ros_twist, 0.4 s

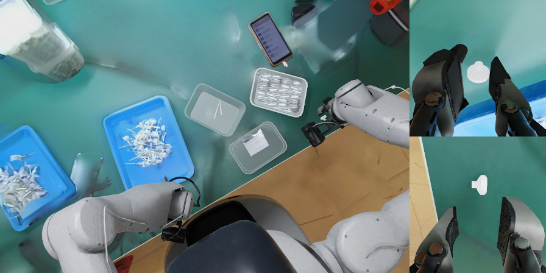R 243 -474 50, 0 0 -100, 99 10 0, 36. L 243 64 16, 0 0 -100, 63 78 0, 18. Camera 260 -40 1360, 8 -5 -100, -48 -88 0

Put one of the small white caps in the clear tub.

right_twist: {linear: {x: 0.000, y: 0.000, z: 0.000}, angular: {x: 0.00, y: 0.00, z: 0.00}}
right_gripper: {position: 0.036}
left_twist: {linear: {x: 0.009, y: -0.010, z: 0.084}, angular: {x: 0.00, y: 0.00, z: 0.01}}
left_gripper: {position: 0.000}
